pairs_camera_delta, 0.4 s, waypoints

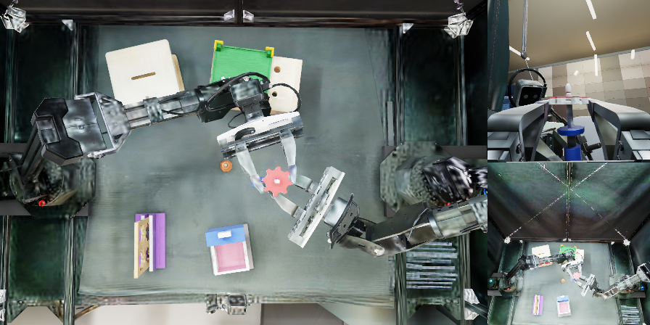R 48 33 606, -87 -50 3, -50 86 -6, 17. L 54 32 540, 22 79 -58, -96 29 3, 45. Camera 884, 2 -6 -100

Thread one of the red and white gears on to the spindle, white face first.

R: position x=+0 y=+0 z=+0 rotation rx=+0.0 ry=+0.1 rz=+0.0 grip=-17 | L: position x=+0 y=+1 z=+17 rotation rx=+0.0 ry=-0.8 rz=+0.1 grip=-45
